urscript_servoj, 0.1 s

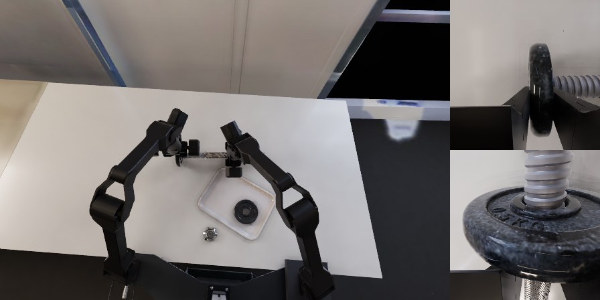R joints 33 134 103 -37 0 116, 448 -12 44, 31 21 -93, -94 -8 -33, 20. L joints -16 119 96 -56 -4 -20, 425 195 78, 19 3 -98, 7 -100 -1, 13. Camera 58 -8 914, 43 2 -90, 7 -100 1
servoj([0.5722, 2.3366, 1.7970, -0.6488, -0.0075, 2.0291]) # right
rq_move(195) # right
servoj([-0.2813, 2.0823, 1.6693, -0.9807, -0.0757, -0.3447]) # left
rq_move(217) # left

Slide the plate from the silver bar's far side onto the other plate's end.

rq_move(255) # right
servoj([-0.2705, 2.0704, 1.6585, -0.9735, -0.0782, -0.3278]) # left
rq_move(255) # left
